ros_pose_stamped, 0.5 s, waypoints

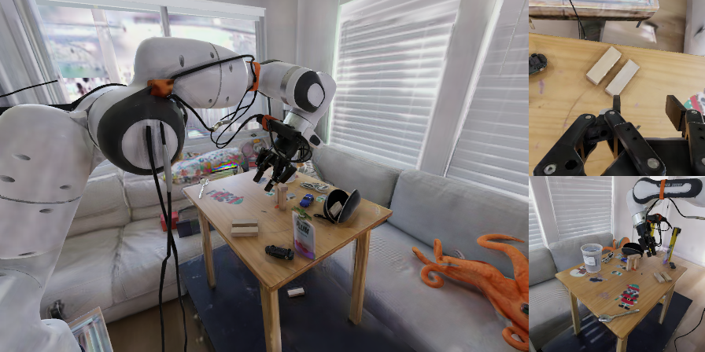R 546 -13 122, -54 23 -81, 12 97 19, 54. Camera 124 -454 402, 64 66 -39, 71 -71 -2
pose: {position: {x: 0.5459, y: -0.0125, z: 0.1218}, orientation: {x: -0.032, y: -0.951, z: -0.110, w: 0.286}}
gripper: {position: 0.0543}

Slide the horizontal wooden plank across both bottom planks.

pose: {position: {x: 0.5810, y: -0.0097, z: 0.1467}, orientation: {x: 0.173, y: -0.963, z: -0.072, w: 0.191}}
gripper: {position: 0.0601}
